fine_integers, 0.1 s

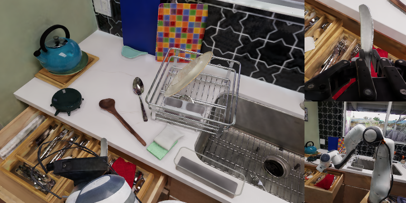R 599 80 295, 66 -37 -66, -48 -88 2, 17. Camera 226 111 1002, 56 -36 -74, -55 -84 -1
59929,7996,29482,25945,-6502,11710,1714

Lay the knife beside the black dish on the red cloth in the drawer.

57065,7304,24996,26039,-6911,11641,6
